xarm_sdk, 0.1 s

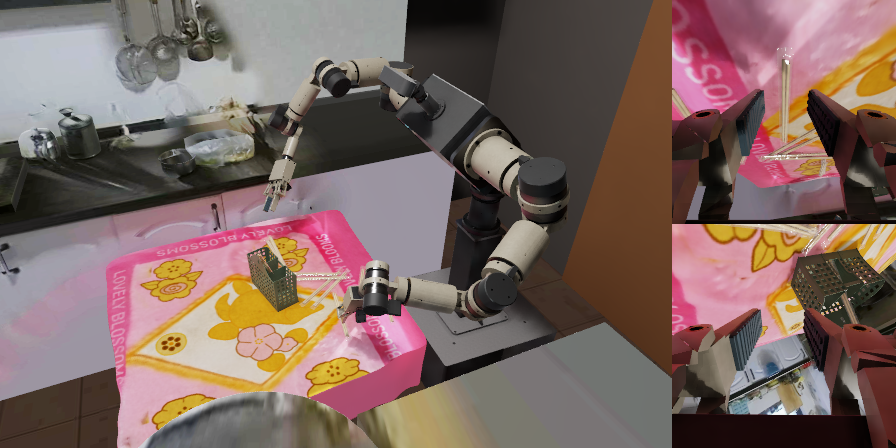R 556 -245 173, 53 59 -61, -40 81 44, 35. L 451 275 78, 4 -42 -91, 99 -13 10, 36. Camera 851 1239 1125, -29 -77 -56, -94 35 0
right.set_servo_cartesian([555.8, -245.0, 172.8, 144.2, 41.3, -179.2])
right.set_gripper_position(397)
left.set_servo_cartesian([450.6, 275.2, 78.5, 173.4, 24.2, 79.5])
left.set_gripper_position(401)

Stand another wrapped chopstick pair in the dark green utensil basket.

right.set_servo_cartesian([557.4, -265.4, 155.9, 165.0, 44.4, -151.0])
right.set_gripper_position(405)
left.set_servo_cartesian([450.7, 275.1, 78.7, 173.5, 24.3, 79.5])
left.set_gripper_position(407)
